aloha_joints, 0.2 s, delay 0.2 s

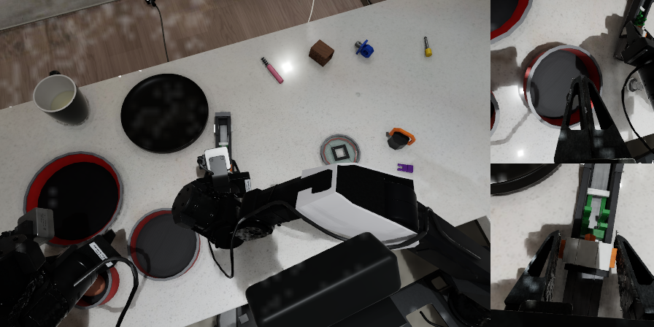R joints 56 136 -96 2 -62 44, 407 6 37, 78 -22 -59, -27 -96 1, 43. L joints -13 77 -49 6 -12 -21, 334 226 162, 52 -41 -75, -4 -89 46, 0. Camera 186 51 718, 29 -13 -95, -41 -91 0
[-0.225, 1.336, -0.854, 0.112, -0.206, -0.360, 0.00, 0.969, 2.374, -1.677, 0.030, -1.089, 0.768, 0.42]

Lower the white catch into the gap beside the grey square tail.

[-0.225, 1.336, -0.854, 0.112, -0.206, -0.360, 0.00, 0.965, 2.343, -1.588, -0.082, -1.063, 0.746, 0.00]
